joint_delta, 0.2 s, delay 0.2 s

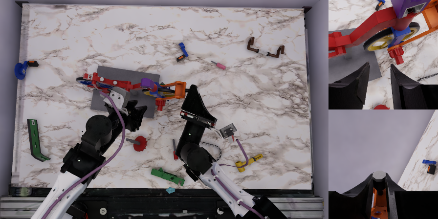R joints 44 105 45 74 64 59, 410 -100 208, 93 -35 9, -3 -32 -95, 19. L joints -28 85 53 7 7 -18, 374 71 161, 73 -53 -42, -42 -85 33, 30. Camera 301 0 853, 8 -1 -100, 0 -100 1

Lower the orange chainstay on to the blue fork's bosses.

R469496434425489830481 L500500500500500500499
